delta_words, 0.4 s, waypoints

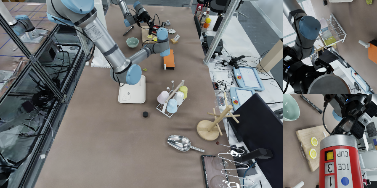R 172 705 1176, 9 45 89, 28 -87 42, 68. L 108 702 1215, 47 23 -85, 29 87 40, 87. Camera 1000, 0 81 58, 100 0 0

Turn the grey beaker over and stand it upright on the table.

R right 0 tipaway 0 close 40 L left 29 up 14 away 52 tipaway 0 open 1
